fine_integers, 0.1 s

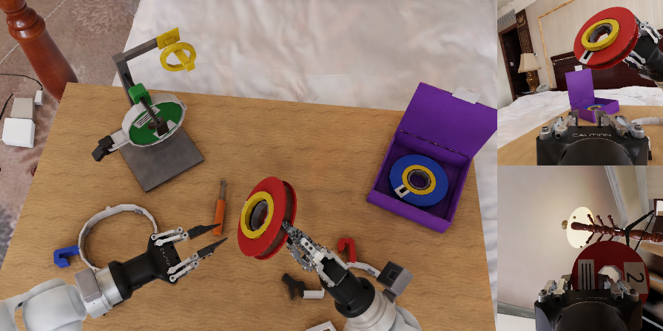R 419 -46 416, 31 71 63, 47 46 -75, 43. L 443 60 265, 60 -80 -3, -79 -59 -14, 28. Camera 154 -41 1076, 47 8 -88, 16 -99 0
41850,-4586,41607,-9036,738,-6159,4282,44285,6012,26535,16726,-9876,17345,2807

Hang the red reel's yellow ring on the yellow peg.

41846,-4560,41596,-9044,732,-6180,0,44157,6143,30090,14518,-12816,17283,2804
